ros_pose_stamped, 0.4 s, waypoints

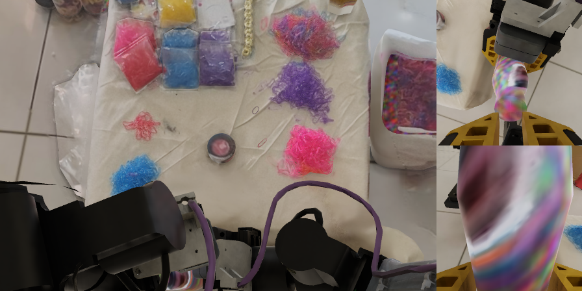R 90 57 288, -2 95 -32, 100 5 8, 47. L 80 92 419, 10 -29 -95, -94 -35 1, 14. Camera 1 3 1080, 31 3 -95, 6 -100 -1
right_pose: {position: {x: 0.0900, y: 0.0572, z: 0.2878}, orientation: {x: -0.544, y: -0.603, z: -0.424, w: 0.401}}
right_gripper: {position: 0.0470}
left_pose: {position: {x: 0.0799, y: 0.0923, z: 0.4189}, orientation: {x: 0.811, y: -0.564, z: 0.126, w: 0.092}}
left_gripper: {position: 0.0139}

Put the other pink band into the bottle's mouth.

right_pose: {position: {x: 0.0899, y: 0.0572, z: 0.2877}, orientation: {x: -0.544, y: -0.603, z: -0.423, w: 0.401}}
right_gripper: {position: 0.0035}
left_pose: {position: {x: 0.1017, y: 0.0836, z: 0.4240}, orientation: {x: 0.819, y: -0.552, z: 0.125, w: 0.093}}
left_gripper: {position: 0.0137}
